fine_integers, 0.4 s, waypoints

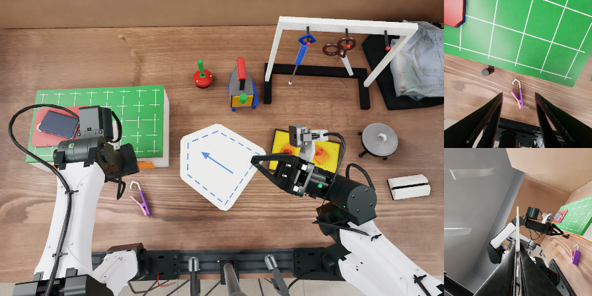R 191 -33 326, 25 92 31, 44 17 -88, 4. L 238 281 140, 18 5 -98, 29 -96 0, 49. Camera 25 35 903, 32 0 -95, -2 -100 0
19125,-3316,32633,-12752,-744,-5688,379,23774,28118,13951,-30701,-4489,-2939,4916

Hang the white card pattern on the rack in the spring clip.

19329,-3319,32590,-12782,-666,-5650,0,18527,27202,9289,-29816,-6080,-4909,4986
